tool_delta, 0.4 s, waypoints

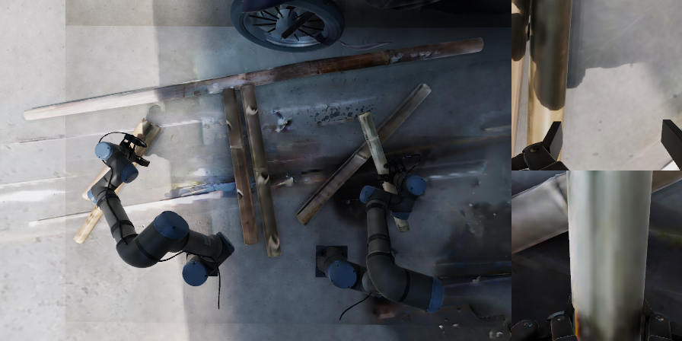R 638 1665 -33, -6 99 14, 92 0 38, 50. L -575 1669 41, 17 98 -9, 87 -19 -45, 86. Camera 1801, 0 100 -1, 100 0 0

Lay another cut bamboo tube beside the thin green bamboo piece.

R501500499500500500460 L438343476493496521499
